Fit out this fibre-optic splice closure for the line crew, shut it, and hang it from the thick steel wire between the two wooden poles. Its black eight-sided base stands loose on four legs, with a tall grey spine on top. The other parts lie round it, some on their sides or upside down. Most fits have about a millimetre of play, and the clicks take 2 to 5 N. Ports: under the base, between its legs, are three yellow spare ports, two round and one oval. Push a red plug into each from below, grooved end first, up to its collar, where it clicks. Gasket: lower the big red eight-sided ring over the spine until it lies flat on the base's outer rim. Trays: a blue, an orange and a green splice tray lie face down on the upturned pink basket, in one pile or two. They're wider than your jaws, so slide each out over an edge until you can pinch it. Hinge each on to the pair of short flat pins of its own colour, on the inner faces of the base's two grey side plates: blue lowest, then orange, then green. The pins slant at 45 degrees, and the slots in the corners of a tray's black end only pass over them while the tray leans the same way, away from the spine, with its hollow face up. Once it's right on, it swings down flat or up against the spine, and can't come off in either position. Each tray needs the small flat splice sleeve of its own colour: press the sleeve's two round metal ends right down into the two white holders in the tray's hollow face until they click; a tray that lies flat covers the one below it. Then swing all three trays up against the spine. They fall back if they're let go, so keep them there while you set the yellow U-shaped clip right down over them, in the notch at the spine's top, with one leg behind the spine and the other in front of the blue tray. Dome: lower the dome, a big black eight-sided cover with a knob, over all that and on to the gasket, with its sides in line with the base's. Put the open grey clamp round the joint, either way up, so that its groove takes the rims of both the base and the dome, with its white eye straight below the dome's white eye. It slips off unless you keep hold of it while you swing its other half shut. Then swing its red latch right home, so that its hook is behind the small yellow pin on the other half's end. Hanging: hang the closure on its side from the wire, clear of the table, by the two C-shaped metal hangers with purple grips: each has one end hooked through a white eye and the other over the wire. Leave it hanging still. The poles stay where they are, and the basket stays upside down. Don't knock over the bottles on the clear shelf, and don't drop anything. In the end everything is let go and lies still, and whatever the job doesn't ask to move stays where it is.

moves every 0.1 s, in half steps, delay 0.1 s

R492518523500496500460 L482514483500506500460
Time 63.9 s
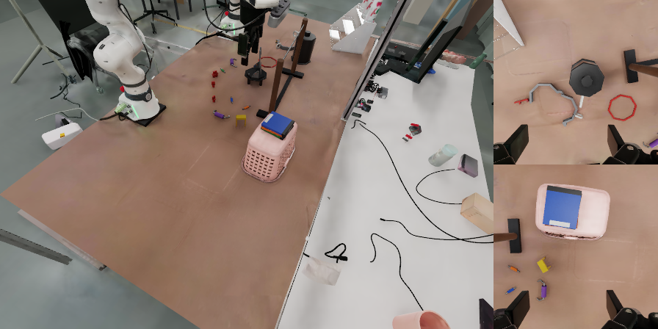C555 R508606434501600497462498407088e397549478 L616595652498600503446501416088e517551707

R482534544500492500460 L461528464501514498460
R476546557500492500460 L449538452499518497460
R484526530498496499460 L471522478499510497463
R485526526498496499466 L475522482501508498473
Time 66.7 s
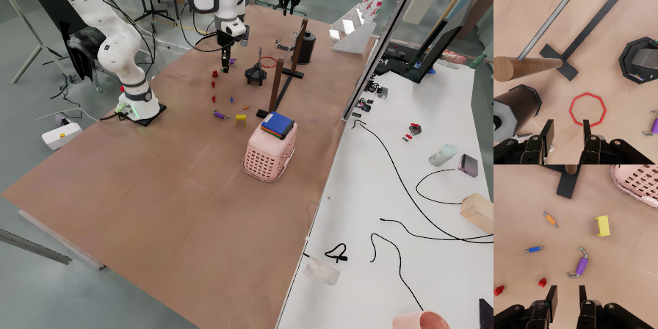C555 R484652492500600498495498400030e371546488 L564633605505600503406506465036e501547706

R482530538503494499500 L472522469499514497500
R475546559500492500500 L448536451499518497500
R486528535 L469526472501508498500
R490522531501496498500 L482520478500508500500
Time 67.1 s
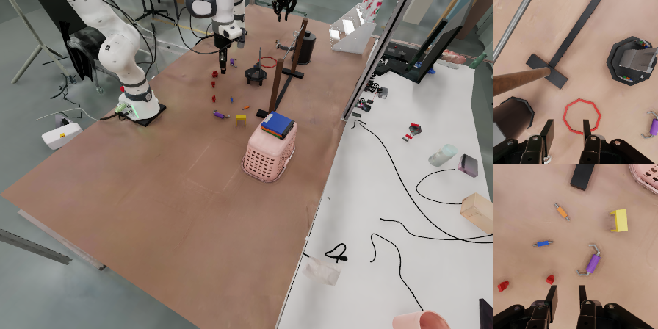C555 R481658500500600498499498400030e370546489 L556638598506600502404507474036e501548703

R488530536503494499500 L472524469499514497500
R478546556502492501500 L449536452499516497500
R488530536 L470526470501508498500
R490524531501496498500 L481520475500508500500
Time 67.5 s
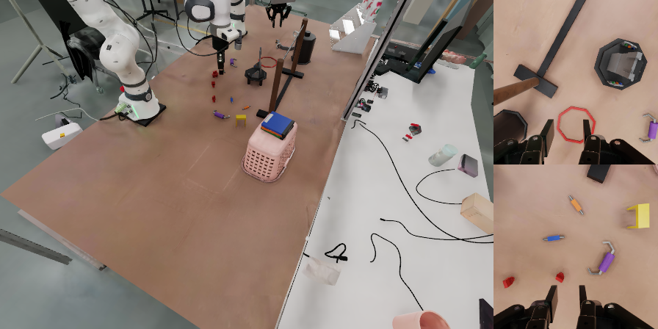C555 R477665509500600499504499400030e371546490 L549644592507600502402508483036e502549700

R485530537501494498500 L473522468501514498500
R476546557500492500500 L449536454499516497500
R488530536 L471524469499508497500
R492524532501496498500 L481518475498508499500
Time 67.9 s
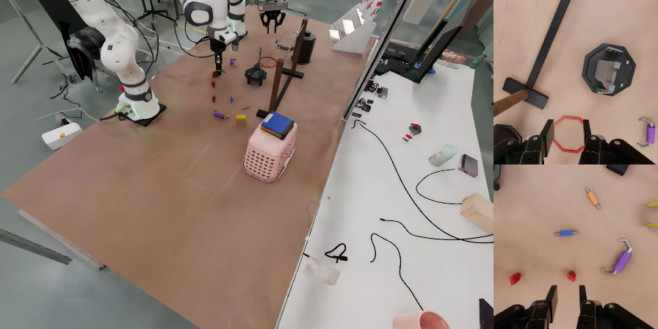C555 R474672517500600499508499400030e373546491 L542650585508600501401508492036e504550695

R486530540503492499500 L472524469501514498500
R475546559502490501500 L449538452501518498500
R488530534 L471526469501510498500
R493524530500498500500 L480518473498508499500
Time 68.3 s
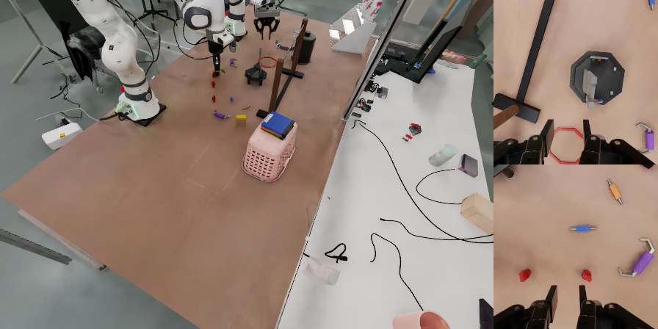C555 R470678525500600499513499401030e377546492 L534655578509600500400509502036e505552690

R486530540500494500500 L472520469499512497500
R477546558500492500500 L449536454501516498500
R488530534 L471526469501508498500
R492524527499496497500 L501504489
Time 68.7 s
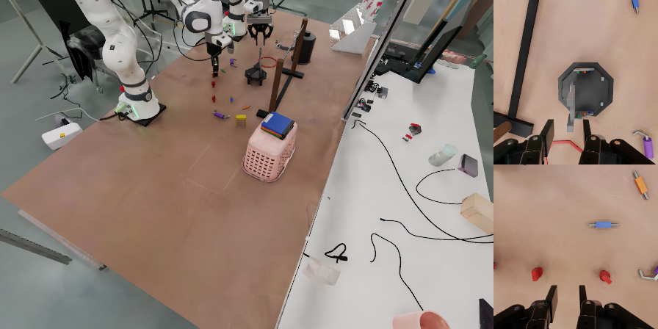C555 R467685534500600500517500402030e382547494 L527661572510600500401510511036e506555686

R487530538501492498500 L512492503
R477542553500492500500 L501496503
R487530532 L497502501
R497518521499496497500
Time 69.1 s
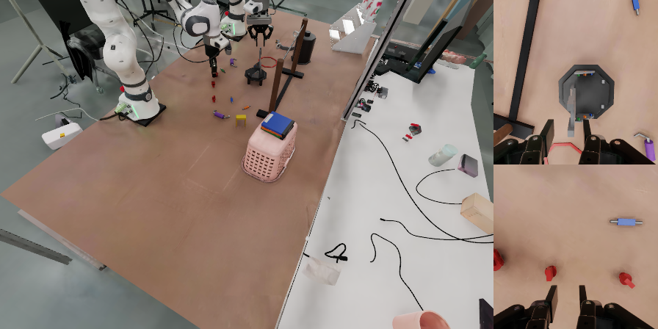C555 R463691542500600500522500402030e388548496 L528661571510599499401510511036e506555685

R495516524
R489522528500496500500
R493518521
R498510514
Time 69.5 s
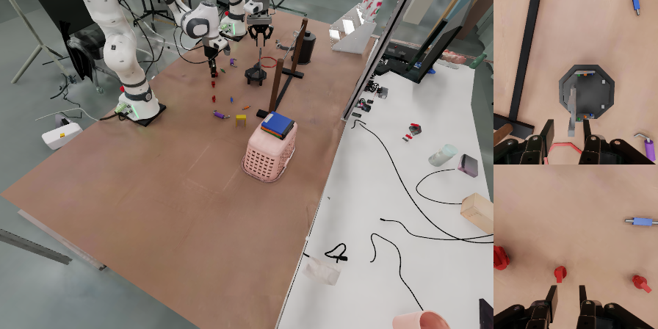C555 R462695546500600500524500403030e391549498 L528660571510599499401510510036e506555685

R496510514500498500500
R497510512
R499510511
R499508511501498498500
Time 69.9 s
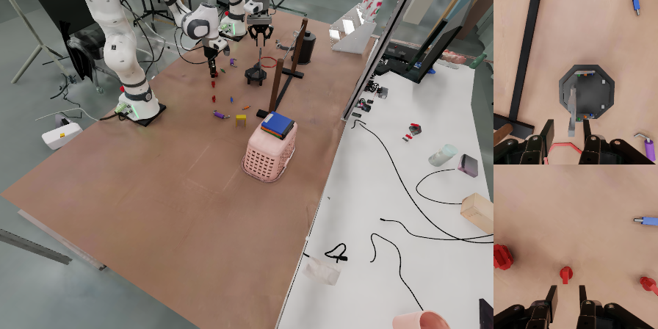C555 R461697549500600500525500403030e394549498 L528660571510599499401510510036e506555685

R497508512
R497506507
R499504502
hold
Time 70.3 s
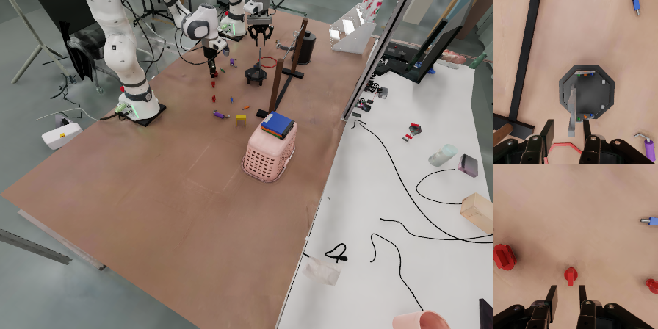C555 R460698551500600500526500404030e395550499 L528660571510599499401510510036e506556684

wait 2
L498524499
L498546499
L500554500497500501500
L504542500
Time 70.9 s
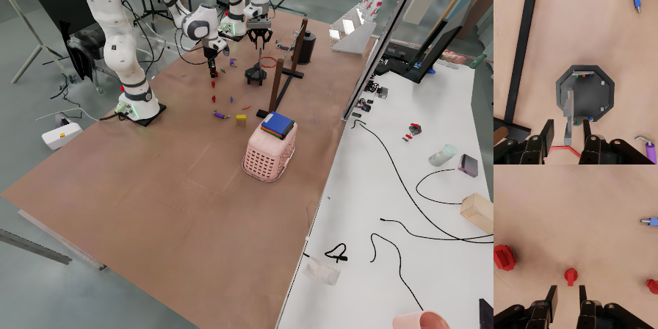C555 R460698551501600500526500404030e395550499 L527666571510600499401510511036e507557683

L505524503
L504522502
L501518498
L503510499
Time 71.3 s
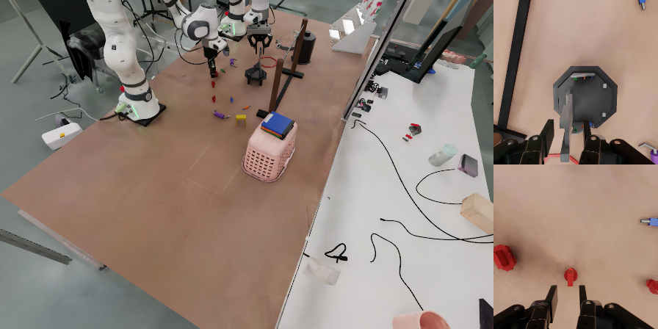C555 R460698551501600500526500404030e395550499 L528672571509600498401509511036e508558681

L502504501
L502504501
L500504500501500498464
L500504500500500500464
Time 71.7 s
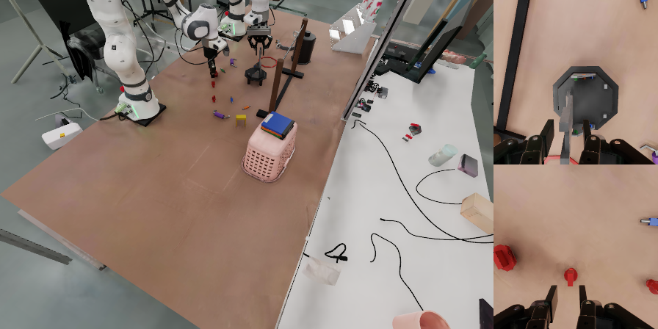C555 R460698551501600500526500404030e395550499 L528673571509600498401509511034e509558681

L500500500500500500468
L502500501500500500478
L500500500500500500489
L500500500500500500494
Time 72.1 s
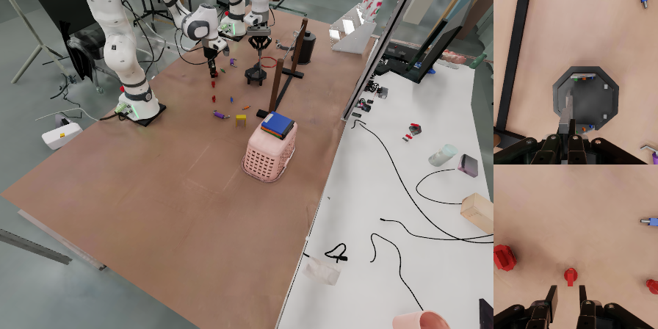C555 R460698551501600500526500404030e395550499 L528674571509600499401509511006e509558681

L500500500500500500494
L500500500500500500494
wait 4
L500464500
L500428500
L500414509501490512494
L499432517502480525494
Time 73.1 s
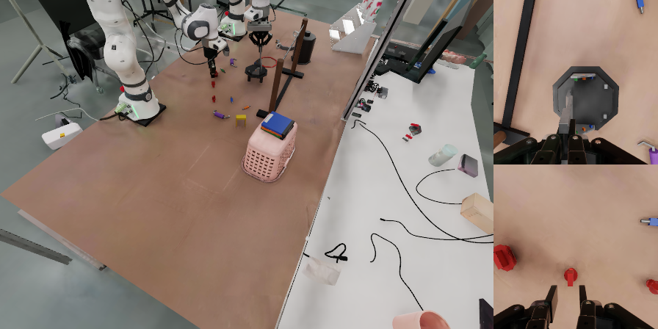C555 R460698551501600500526500404030e395550499 L528665571508600498401508509006e508557683

L502472519500478533494
L504484515499478530494
L495484515499478530494
L495480515496478531494
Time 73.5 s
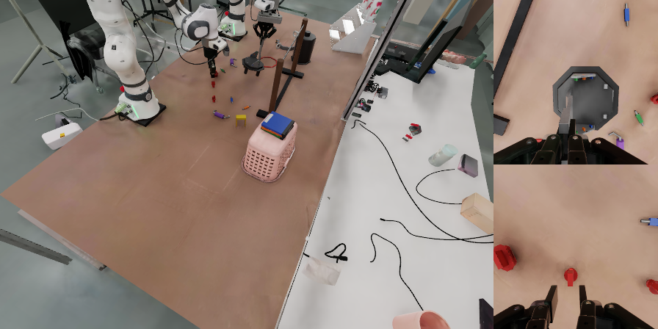C555 R460698551501600500526500404030e395550499 L529659575487599498401487492006e510555687

L499482517495478531494
L500486518493478530494
L494486517493478530494
L495486515490476531494
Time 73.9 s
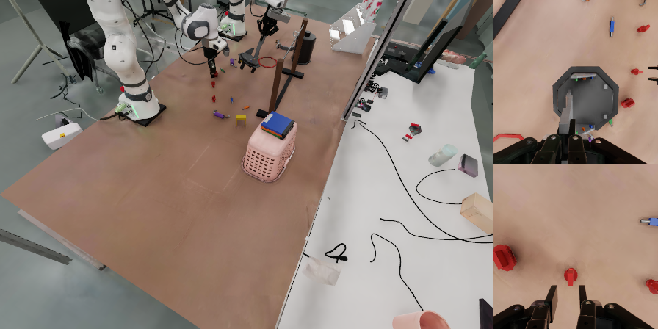C555 R460698551501600500526500404030e395550499 L529656577467594491409466477006e511554690

L499486517489476528494
L499486517486476529494
L498486514487476527494
L498488514485476528494
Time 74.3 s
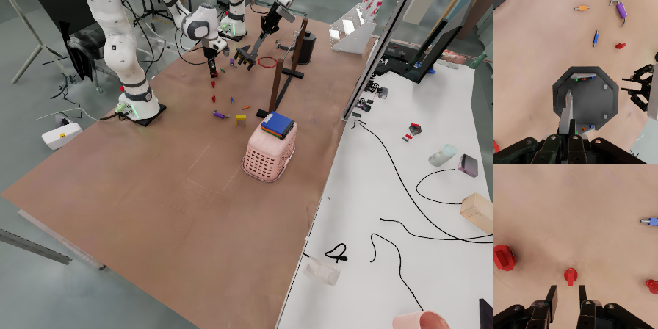C555 R460698551501600500526500404030e395550499 L529654581451584477424446465006e511552695

L499488513484478525494
L500486515481476526494
L500486515482476525494
L500486515480476524494
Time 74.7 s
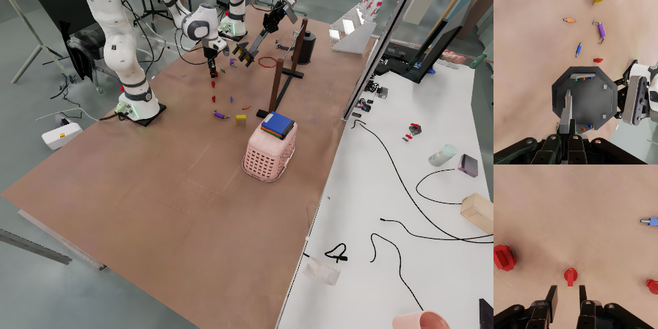C555 R460698551501600500526500404030e395550499 L529652583441570459443428460006e510550699

L498486514480476524494
L500486515478476523494
L500486515476476522494
L500484513475476521494
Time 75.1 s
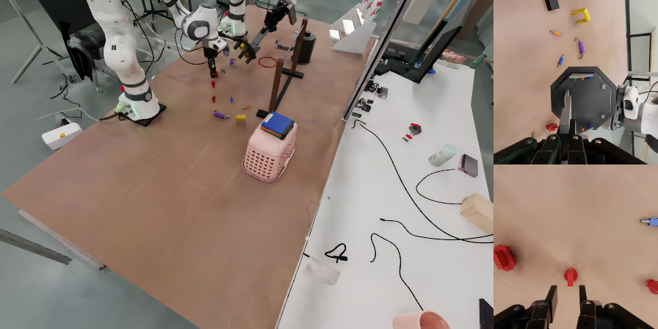C555 R460698551501600500526500404030e395550499 L530650586440553440463415463006e507549704

L500484513473476520494
L501486516474476519494
L499490511484486510494
L500488509485488508494
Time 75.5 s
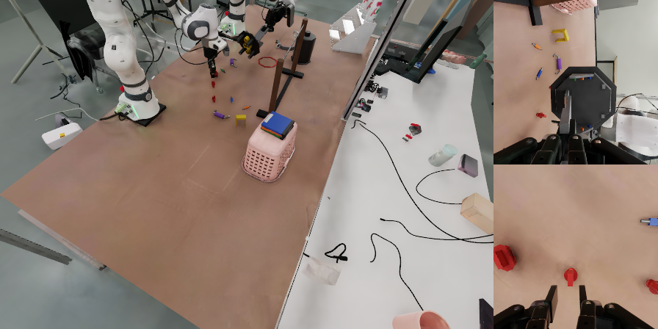C555 R460698551501600500526500404030e395550499 L530649589445533423480406473006e506548706

L503482504482484511494
L502488510482482511494
L500492515482484509494
L503482508479482512494
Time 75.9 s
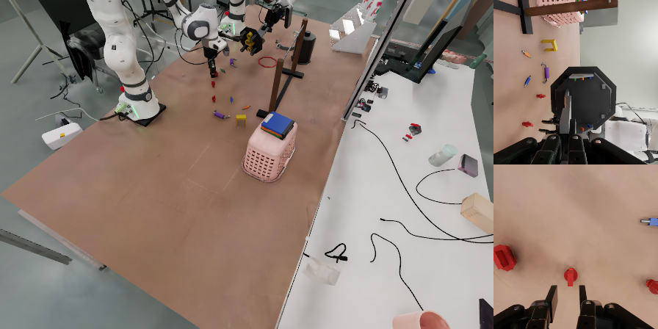C555 R460698551501600500526500404030e395550499 L530648591452521415489402481006e505547707

L505486509480484510494
L498496508489492504494
L501492498
L502492496
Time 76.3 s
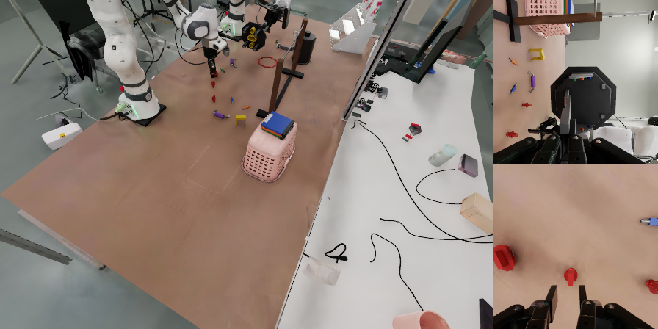C555 R460698551501600500526500404030e395550499 L531647593458511410495401490006e505547708

L501494498
L501494498
L501494498
L500496500
hold
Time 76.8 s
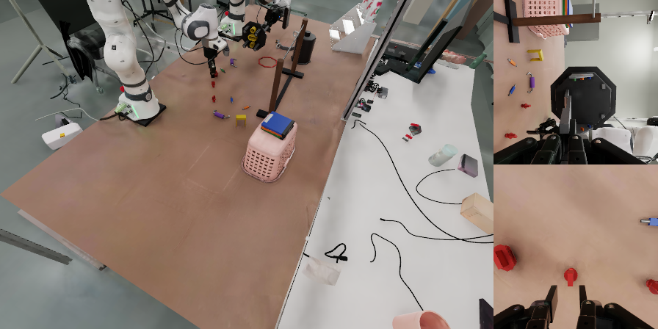C555 R460698551501600500526500404030e396550499 L531646592459510410496401491006e505547708

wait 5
R502522501
R504546502500504500500
R504554502
R505544503
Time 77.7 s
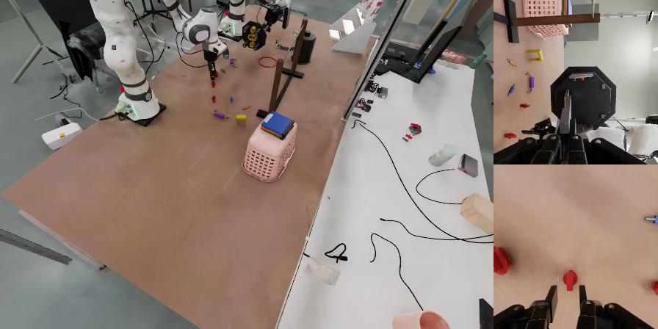C555 R460704550500600500525500403030e401551500 L531646592459510410496401491006e505547708

R503524504
R501520503
R502514501
R504510502
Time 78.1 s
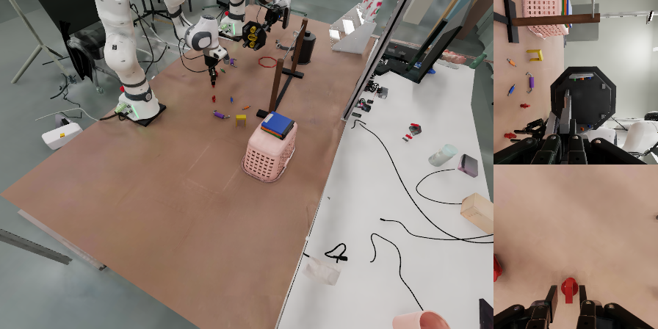C555 R460710551500600500525500403030e407554501 L531646592459510410496401491006e505547708

R501506503
R501506503
R502504501500500500470
R502500501500500500470
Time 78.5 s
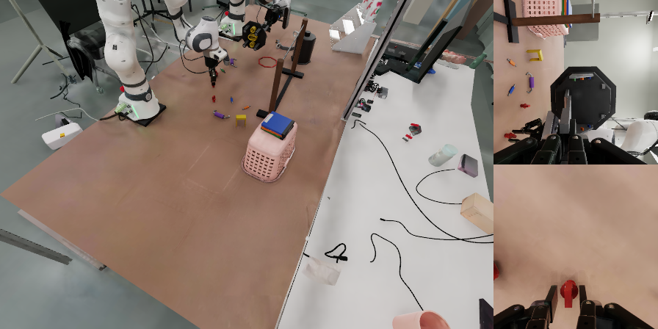C555 R461712551501600500525500403028e409555502 L531646592459510410496401491006e505547708

R502498501500500500473
R502498501500500500483
R500498500500500500492
R500498500500500500492
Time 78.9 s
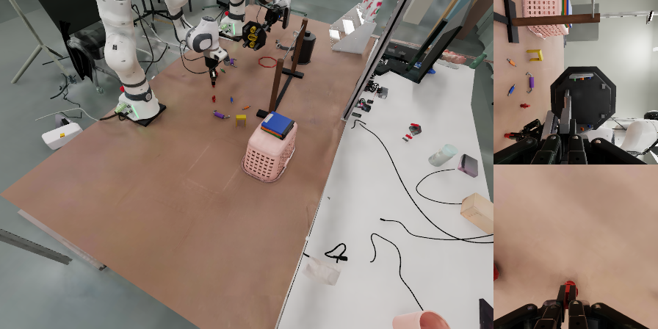C555 R461712551501600500525500403008e409555502 L531646592459510410496401491006e505547708

R500500500499500502492
hold
hold
hold
hold
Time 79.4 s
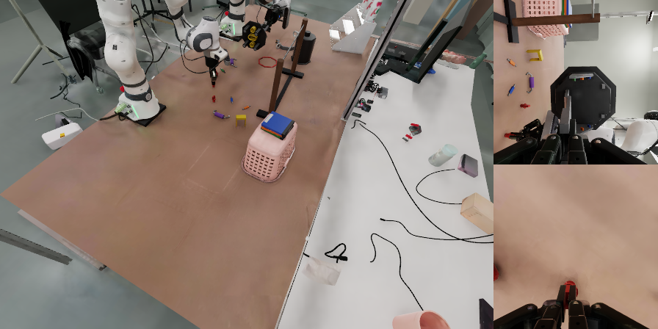C555 R461712551500600500525500403008e409555502 L531646592459510410496401491006e505547708

R503472499503502499492
R509444500507504499492
R523436493520506496492
R533452491530510496492
R540472490537512495492
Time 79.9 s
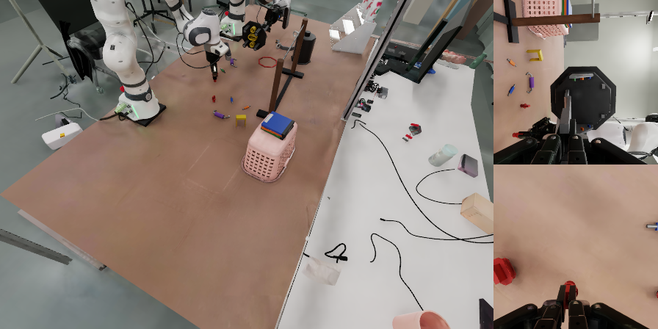C555 R464702551502600509521509403008e401551499 L531646592459510410496401491006e505547708

R543470493537512497492
R539464501537512495492
R540464499537510495492
R541466497537510495492
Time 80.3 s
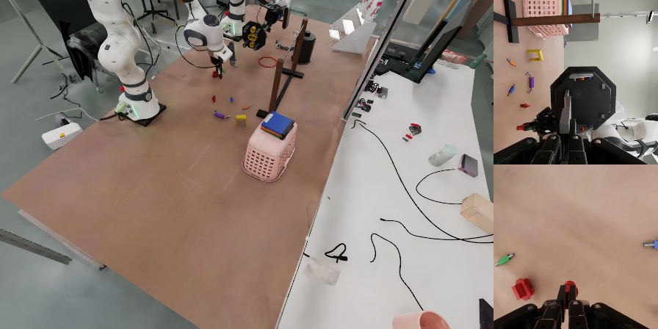C555 R473696549507594534512533406008e398550496 L531646592459510410496401491006e505547708

R544466496537512495492
R544466496536512495492
R543466493536512495492
R542464495536510495492
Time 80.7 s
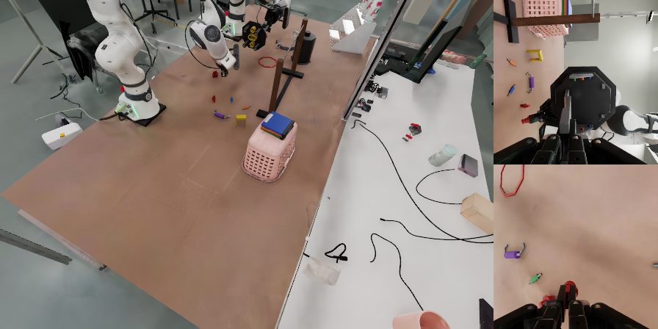C555 R481690548513583554506553416008e398550494 L531646592459510410496401491006e505547708

R543464493536510495492
R543466493536512495492
R542466495536512495492
R540464494536512495492
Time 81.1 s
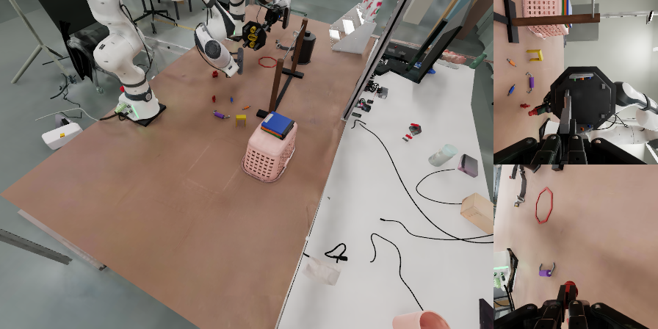C555 R491682547522564573501575434008e401550490 L531646592459510410496401491006e505547708

R539462492536510495492
R539460492536510495492
R538458494537510497492
R536456495535512496492
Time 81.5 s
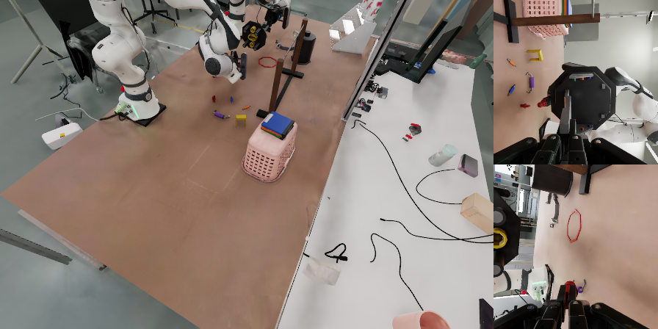C555 R499673546531542585499590456008e406552485 L531646592459510410496401491006e505547708

R532452493535510496492
R528444493535510496492
R526438492537508497492
R521436492537508497492
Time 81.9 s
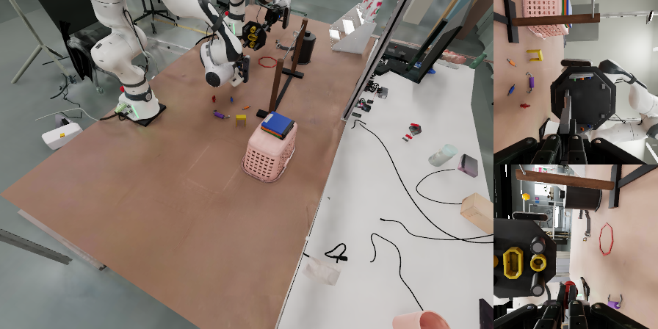C555 R505662545538518591498598481008e409553481 L531646592459510410496401491006e505547708

R520434494537508497492
R511462494521506499492
R503490499
R497502501
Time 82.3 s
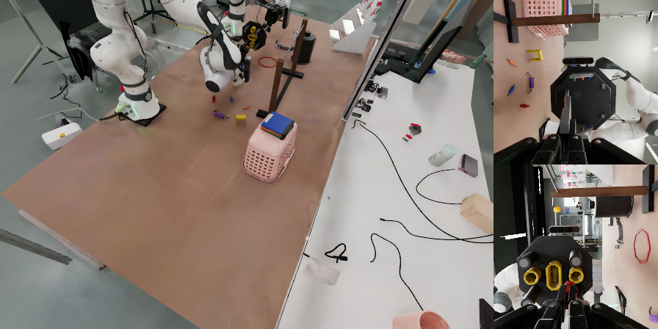C555 R509652543543500590500600500008e411554478 L531646592459510410496401491006e505547708

hold
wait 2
R506508516501498498492
R512514532504498497492
R520514547
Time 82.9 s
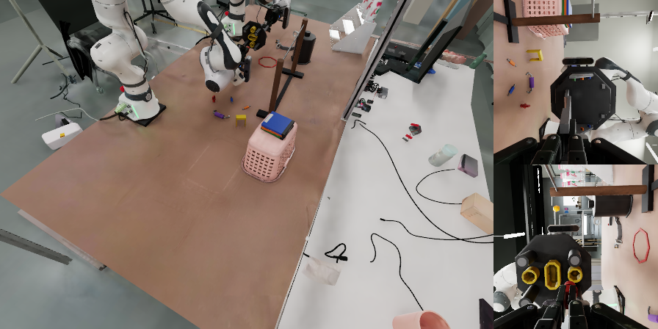C555 R509653545542500591500600500008e412555478 L531646592459510410496401491006e505547708

R521508541
R515498525
R511498518
R510502516
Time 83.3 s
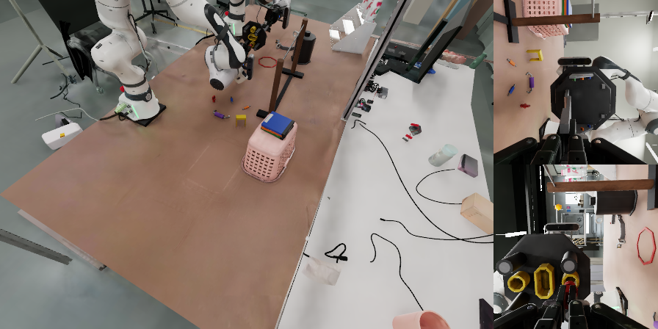C555 R512654552542498591501600501008e416557479 L531646592459510410496401491006e505547708

R508502515
R508502515
R507500512
R507500514
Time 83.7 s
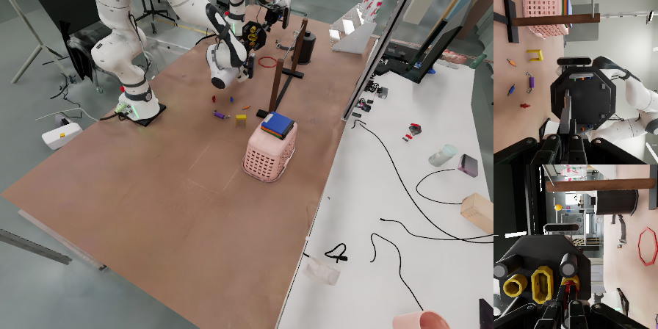C555 R513654555542498591500600501008e417557479 L531646592459510410496401491006e505547708

R507500514
R507500512
R508502515
R507500514
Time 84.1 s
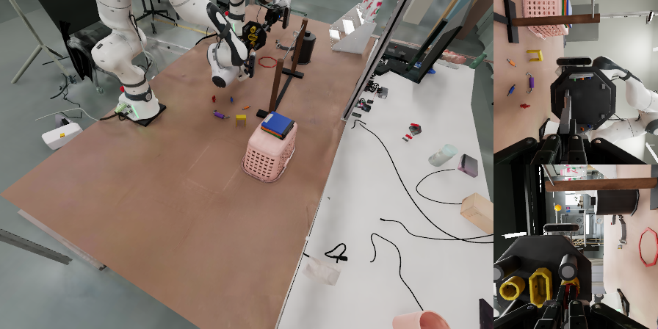C555 R514654557542499591500600501008e418558480 L531646592459510409496401491006e505547708

R505500509
R502500505501500498514
R502500505501500498510
R502500505501498498509
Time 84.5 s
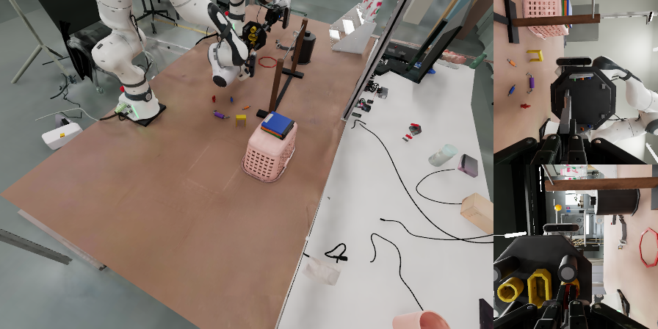C555 R515654558542499591501600501009e418558480 L531646593459510409496401491006e505547708

R502498505
R502498505
R500498504
R500498504
